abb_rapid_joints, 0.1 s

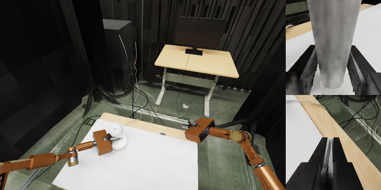R joints 118 -78 -86 -88 50 55 -35, 672 -252 222, 62 54 -57, 66 -75 1, 0. L joints 44 75 -13 -37 -26 -38 -25, 695 168 64, 46 -84 -28, -88 -48 0, 21. Base. Camera 163 0 891, 77 0 -64, 0 -100 1
T_ROB_R: MoveAbsJ [118.1,-77.5,-85.7,-87.5,49.7,55.1,-35.3], vmax, fine, tool0;
T_ROB_R: g_MoveTo 0.0;
T_ROB_L: MoveAbsJ [43.8,75.5,-13.4,-37.3,-26.0,-38.0,-25.5], vmax, fine, tool0;
T_ROB_L: g_MoveTo 21.5;
Set_base [0.0,0.0,0.0];

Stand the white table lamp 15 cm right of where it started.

T_ROB_L: MoveAbsJ [43.7,75.8,-13.2,-36.7,-26.1,-38.4,-25.5], vmax, fine, tool0;
T_ROB_L: g_MoveTo 0.0;
